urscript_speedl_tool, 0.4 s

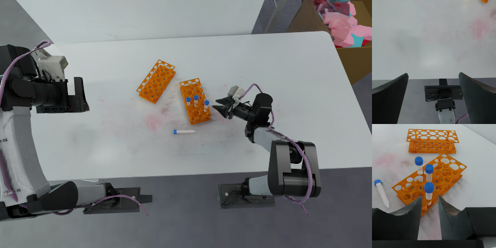R 117 719 373, -84 14 53, 52 -6 85, 26. L -376 538 272, -2 88 48, 100 2 2, 87. Camera 852, -2 93 36, 100 2 0

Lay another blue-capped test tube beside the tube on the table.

speedl(in_tool([-0.073, -0.001, 0.032, 0.05, -0.08, 0.14]), a=5) # right
rq_move(130) # right
speedl(in_tool([0.000, 0.000, 0.000, 0.00, 0.00, 0.00]), a=5) # left
rq_move(0) # left
